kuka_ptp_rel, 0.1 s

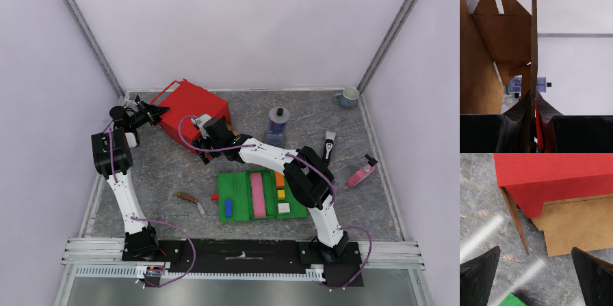R joints 49 121 91 -11 4 2, 370 114 93, 53 53 -66, 71 -70 1, 86. L joints 18 138 81 58 65 -91, 542 301 124, 68 -73 0, 0 1 100, 2. Camera -153 -5 970, 50 4 -87, 2 -100 -4

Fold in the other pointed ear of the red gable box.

R: PTP_REL {A1 0.02, A2 0.46, A3 -0.14, A4 0.71, A5 0.24, A6 0.16}
L: GRIP(0.0)
